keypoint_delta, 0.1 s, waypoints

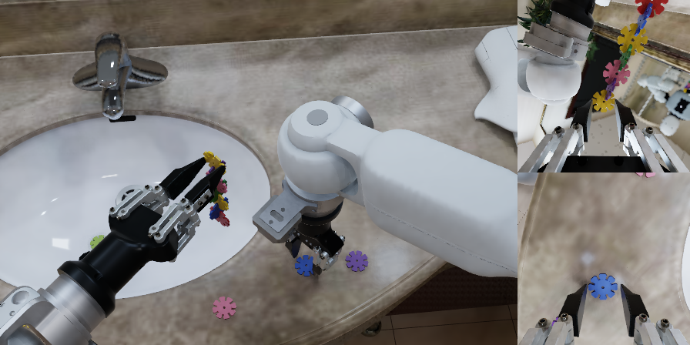R 67 951 436, 0 100 0, -72 0 69, 40. L -56 684 425, 64 0 77, -71 39 59, 31. Camera 963, 0 85 52, 100 0 0

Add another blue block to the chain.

R500500499497500505503500499 L501500500509493492490504508
